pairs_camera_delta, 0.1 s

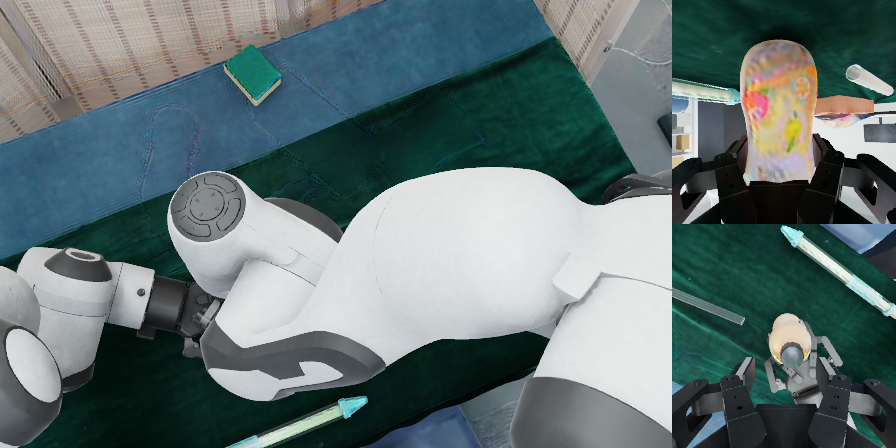R -117 90 1012, -1 32 95, -56 78 -27, 55. L -127 148 1177, 94 25 24, 17 -94 31, 53. Camera 1252, 0 -33 -94

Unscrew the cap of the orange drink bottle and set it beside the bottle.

R: position x=-9 y=+3 z=+0 rotation rx=+0.1 ry=+0.2 rz=+0.5 | L: position x=+1 y=+4 z=+5 rotation rx=-0.5 ry=+0.1 rz=+0.3 grip=-40
